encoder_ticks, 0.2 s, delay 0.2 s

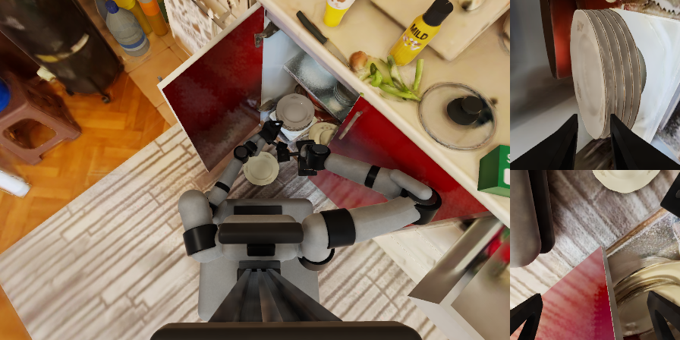R joints -73 73 -84 -139 6 54 -57, 305 -170 329, 0 0 -100, 100 4 0, 89. L joints 2 7 -28 -94 -87 -18 -16, 528 -90 209, 68 -66 -33, -24 22 -95, 27. Camera -42 13 1354, 29 1 -96, 2 -100 0
1215,2874,1097,472,2111,2664,1403,89,2070,2128,1730,983,1058,1846,1864,27

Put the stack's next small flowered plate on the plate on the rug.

1214,2870,1101,474,2113,2664,1400,89,2067,2119,1730,998,1052,1852,1865,28
